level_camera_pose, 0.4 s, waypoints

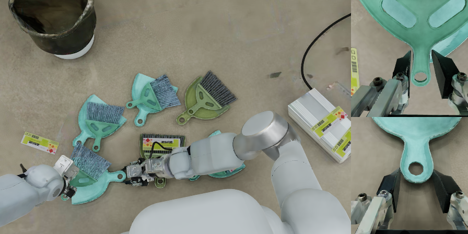R -187 1454 160, -73 68 -4, -8 -3 100, 39. L -357 1388 112, -1 100 5, 82 4 -56, 24. Camera 1473, 0 97 25, 100 0 0
R453864290427568496492497600039 L411847278499600505582504444024

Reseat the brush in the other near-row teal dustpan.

R453864290427568496492497600000 L421847276497600503600503494000
